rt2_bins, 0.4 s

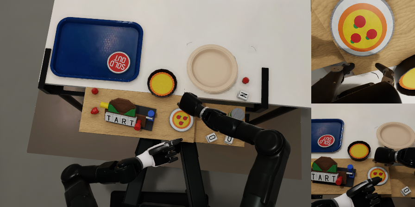R 496 -58 27, 24 -7 -97, 33 94 1, 43, tips 0 96 184, 1 151 181, -8 100 123, -30 101 120, -51 110 120. L 324 -22 204, 55 -71 43, 28 -33 -90, 28, tips 12 109 184, 12 152 185, 14 106 127, 37 110 123, 59 116 121. Camera 226 54 1233, 22 2 -98, 9 -100 0

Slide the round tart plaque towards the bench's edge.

0 128 131 129 128 128 128 83 128 128 128 128 128 128 128 128 128 128 128 128 128 128 128 111 138 96 149 148 126 136 128 128 128 128 128 128 128 128 128 128 128 128 128 128 128
